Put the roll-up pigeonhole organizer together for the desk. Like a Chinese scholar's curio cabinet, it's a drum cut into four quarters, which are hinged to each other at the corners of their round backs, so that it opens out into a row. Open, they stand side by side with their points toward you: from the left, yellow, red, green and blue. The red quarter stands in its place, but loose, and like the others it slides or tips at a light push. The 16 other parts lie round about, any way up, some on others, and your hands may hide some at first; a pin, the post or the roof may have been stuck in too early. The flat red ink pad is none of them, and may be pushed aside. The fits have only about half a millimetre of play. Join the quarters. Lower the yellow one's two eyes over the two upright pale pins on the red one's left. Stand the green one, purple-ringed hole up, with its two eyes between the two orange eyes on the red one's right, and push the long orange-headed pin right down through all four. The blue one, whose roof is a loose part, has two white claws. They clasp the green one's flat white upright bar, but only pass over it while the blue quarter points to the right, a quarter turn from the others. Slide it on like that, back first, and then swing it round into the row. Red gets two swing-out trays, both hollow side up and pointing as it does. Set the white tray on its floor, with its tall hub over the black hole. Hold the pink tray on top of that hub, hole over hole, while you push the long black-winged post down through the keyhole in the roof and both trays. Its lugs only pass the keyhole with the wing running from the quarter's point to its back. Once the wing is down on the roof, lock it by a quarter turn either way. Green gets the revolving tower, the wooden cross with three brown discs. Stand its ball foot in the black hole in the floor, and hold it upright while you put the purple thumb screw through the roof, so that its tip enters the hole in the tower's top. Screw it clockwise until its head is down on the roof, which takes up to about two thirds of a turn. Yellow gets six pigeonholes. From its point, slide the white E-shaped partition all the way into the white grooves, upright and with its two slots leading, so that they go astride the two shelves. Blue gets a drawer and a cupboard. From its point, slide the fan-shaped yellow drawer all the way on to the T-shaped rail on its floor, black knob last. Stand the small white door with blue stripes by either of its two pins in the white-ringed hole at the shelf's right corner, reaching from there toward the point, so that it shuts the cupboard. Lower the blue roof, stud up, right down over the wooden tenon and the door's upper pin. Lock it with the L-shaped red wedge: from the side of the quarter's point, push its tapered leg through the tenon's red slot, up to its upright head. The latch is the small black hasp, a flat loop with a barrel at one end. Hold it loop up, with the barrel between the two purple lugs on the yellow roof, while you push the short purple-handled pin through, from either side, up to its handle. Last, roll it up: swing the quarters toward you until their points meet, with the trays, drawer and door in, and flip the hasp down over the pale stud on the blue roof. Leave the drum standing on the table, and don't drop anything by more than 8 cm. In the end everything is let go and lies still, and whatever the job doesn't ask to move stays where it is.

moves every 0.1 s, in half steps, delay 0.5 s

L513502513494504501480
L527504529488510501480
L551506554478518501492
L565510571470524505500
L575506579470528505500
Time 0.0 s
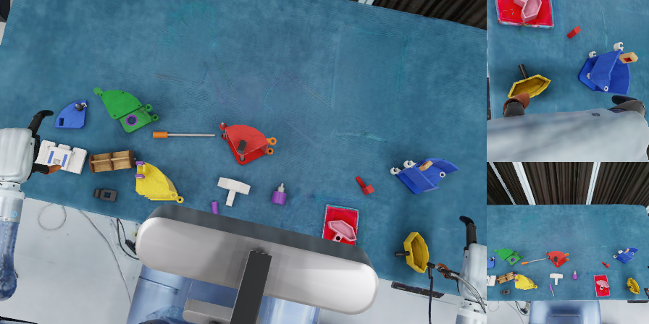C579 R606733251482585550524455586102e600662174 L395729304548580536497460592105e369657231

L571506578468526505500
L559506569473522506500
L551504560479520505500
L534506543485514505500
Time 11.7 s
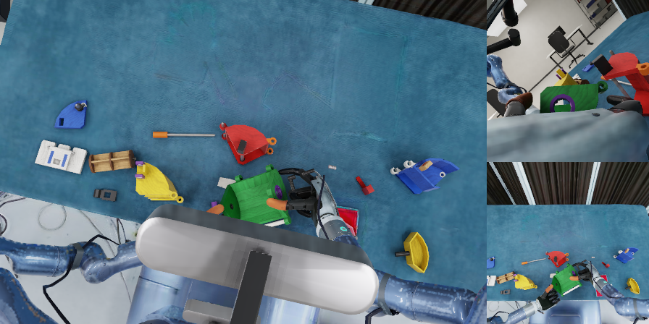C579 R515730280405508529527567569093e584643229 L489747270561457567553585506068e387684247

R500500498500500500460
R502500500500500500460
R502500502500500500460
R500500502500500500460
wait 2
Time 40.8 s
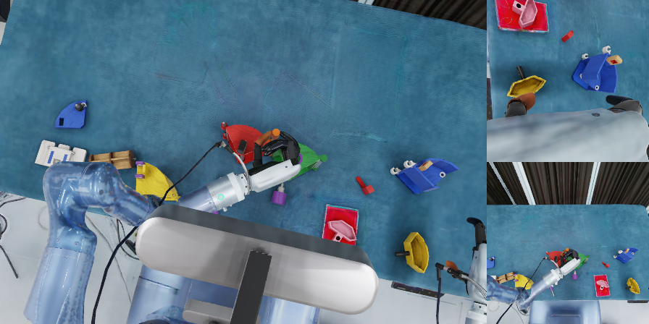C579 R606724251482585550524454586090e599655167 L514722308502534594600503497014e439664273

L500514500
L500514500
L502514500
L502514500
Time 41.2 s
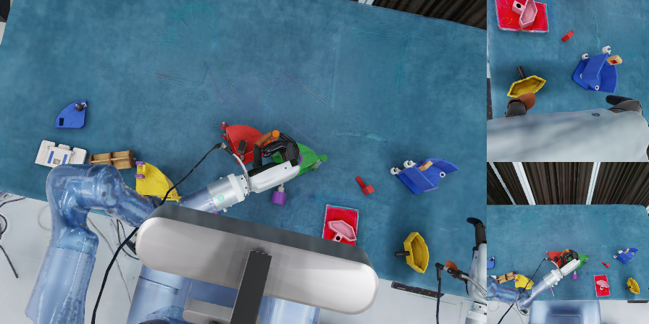C579 R606724251482585550524454586090e599655167 L514725308502534594600502497014e440666273

L500512498
L500514498
L500514500
L500512500
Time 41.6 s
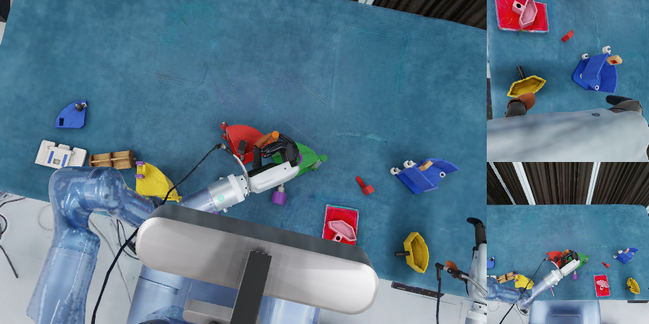C579 R606724251482585550524454586090e599655167 L514727308502534594600502497014e440669272

L500512500
L500514500
L500514498
L500516498
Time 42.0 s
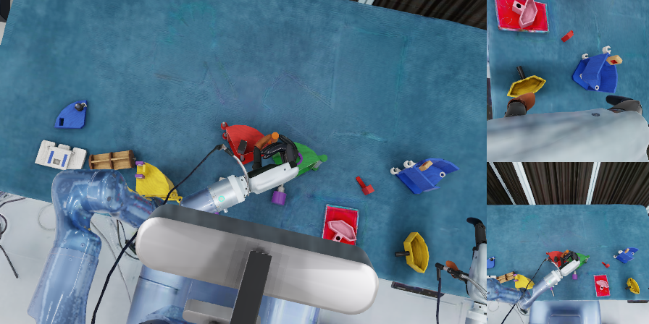C579 R606724251482585550524454586090e599655167 L514729308502534594600502497014e440671272

L499520496
L500516498
L500514498
L500514500
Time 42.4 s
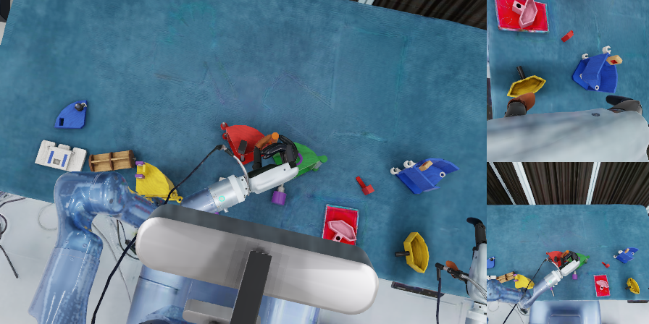C579 R606724251482585550524454586090e599655167 L514731309502534594600502498014e440673271

L500510500
L500510500
L500512500
L500510498
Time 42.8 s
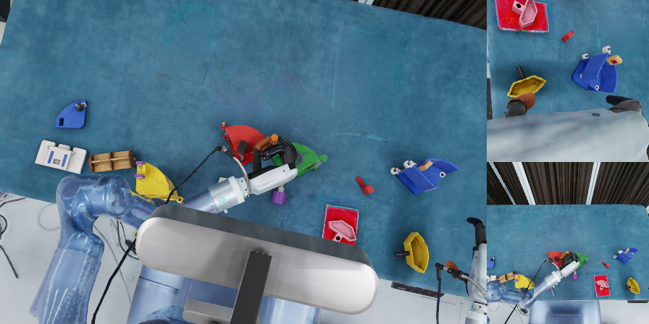C579 R606724251482585550524454586090e599655167 L514734308502534594600502497014e440675270

L500506498
L500502500
hold
hold
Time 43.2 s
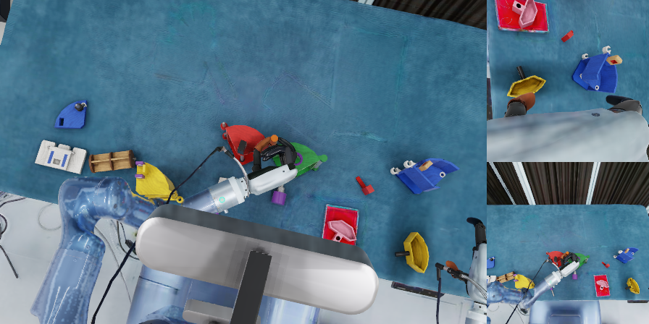C579 R606724251482585550524454586090e599655167 L514736308502534594600502497014e440677270

L500502500500500500526
L500502500500500500526
L500502500500500500516
L500500500500500500506
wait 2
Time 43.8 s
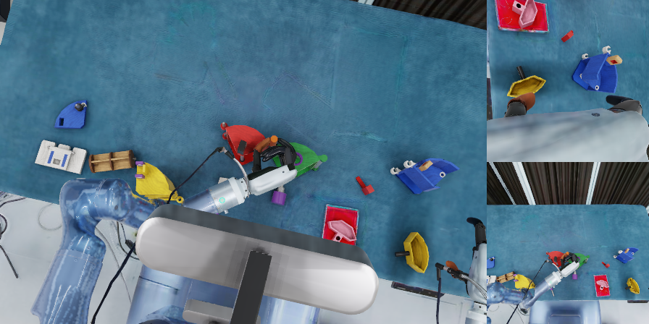C579 R606724251482585550524454586090e599655167 L514737308502534594600502497014e441677269

hold
hold
hold
hold
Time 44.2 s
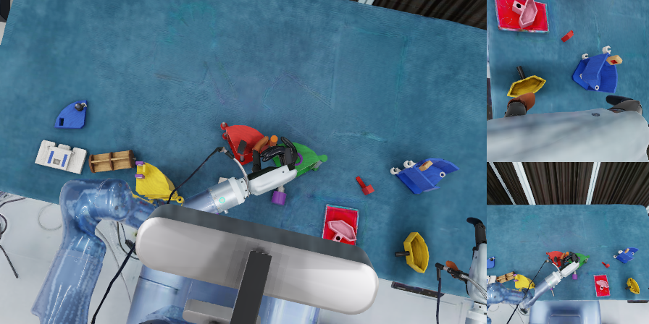C579 R606724251482585550524454586090e599655167 L514737308502534594600502497027e441677269

hold
L500486490
L500472482
L499460480496498499500
L496460480491498498500
L490464484483496496500
L486468491479494497500
L483472496472492496500
L481478498469492497500
L473478500458490495500
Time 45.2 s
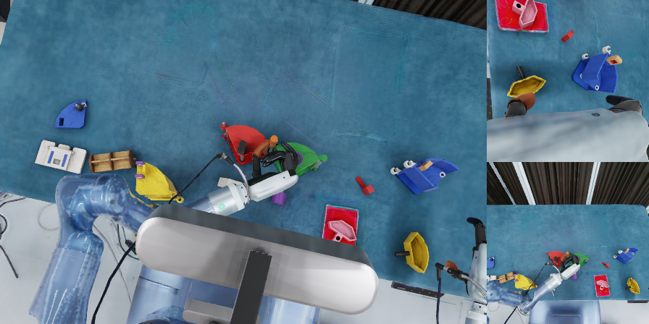C579 R606724251482585550524454586090e599655167 L514732304501536593600503497028e440673271

L466474502447488493500
L462470504441486495500
L460468505439486495500
L460468505446486496500
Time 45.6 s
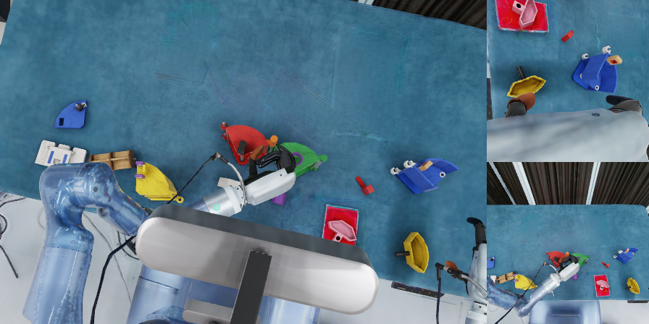C579 R606724251482585550524454586090e599655167 L511727301499552585600500501028e436663274

L461470509452486496500
L452478505454490496500
L441482503460496497500
L402496504473504500500
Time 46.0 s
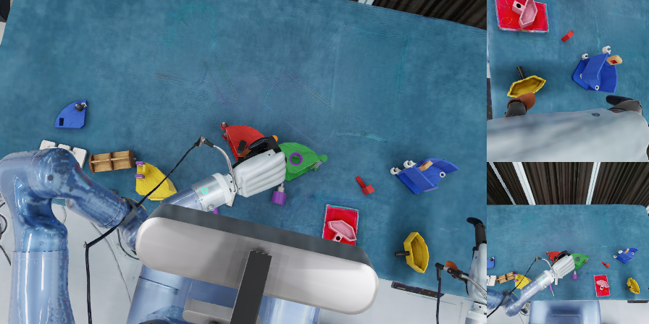C579 R606724251482585550524454586090e599655167 L505724300496583556599498510028e427647275

L381504500484512502500
L409510504495508503500
L402510500498514502500
L381514490496518499500
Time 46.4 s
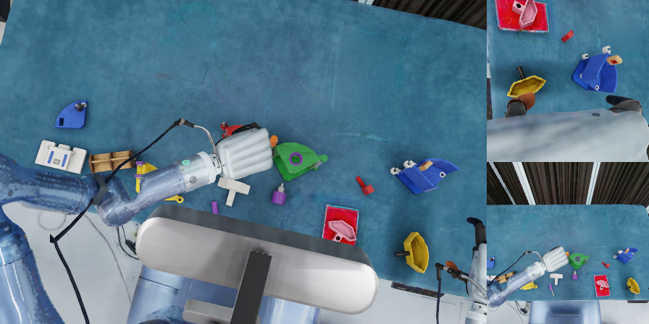C579 R606724251482585550524454586090e599655167 L497720298497598520598499519028e415632270

L367518491500520502500
L376516487498518500500
L397512488496514499500
L412512491496512499500
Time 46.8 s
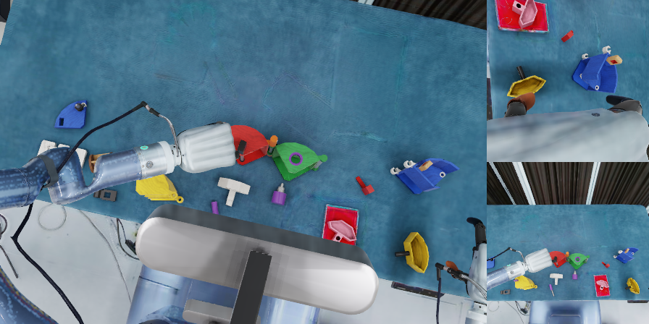C579 R606724251482585550524454586090e599655167 L480721296499600506599500513028e399630262

L441508493498510498500
L456508494498508498500
L479504497
L494502499
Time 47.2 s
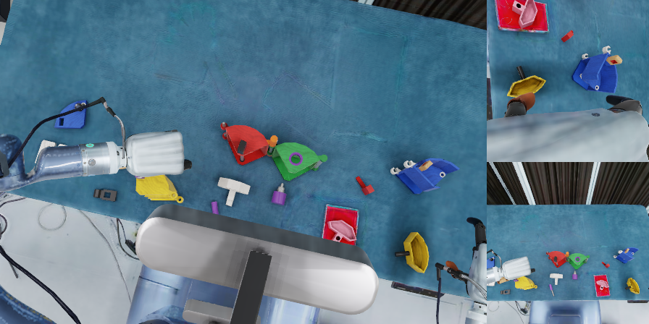C579 R606724251482585550524454586090e599655167 L456724293500600502600500501028e394630259

hold
hold
L500516500500500500488
L502528500500500500488
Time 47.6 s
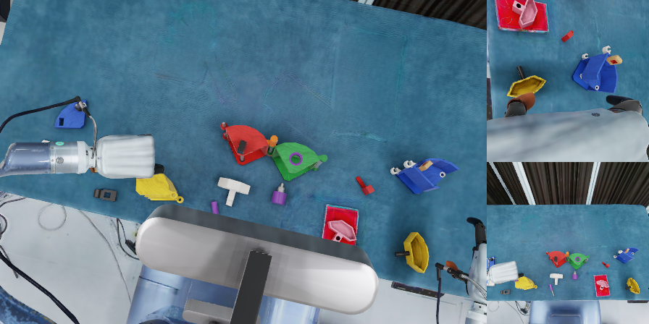C579 R606724251482585550524454586090e599655167 L444726292501600500600499495028e391634259

L500524500500500500495
L500520502
L500520502
L500520502
